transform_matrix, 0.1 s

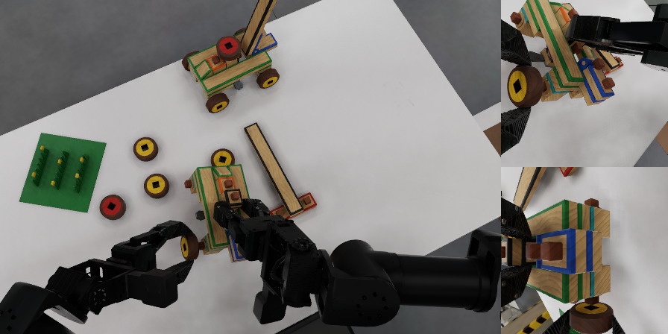R 439 -70 105, 72 13 -68, 21 89 40, 31. L 399 36 83, 9 -65 -75, -83 37 -42, 51. Camera 221 -8 1004, 28 -13 -95, -43 -90 0
right matrix: -0.656 0.211 0.724 0.439 0.432 0.892 0.131 -0.070 -0.619 0.399 -0.677 0.105; gripper: 0.031
left matrix: -0.557 -0.825 0.091 0.399 -0.660 0.373 -0.653 0.036 0.505 -0.424 -0.752 0.083; gripper: 0.051

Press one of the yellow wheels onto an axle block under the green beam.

right gripper: 0.000
left matrix: -0.559 -0.824 0.091 0.397 -0.657 0.374 -0.654 0.033 0.505 -0.426 -0.751 0.082; gripper: 0.011
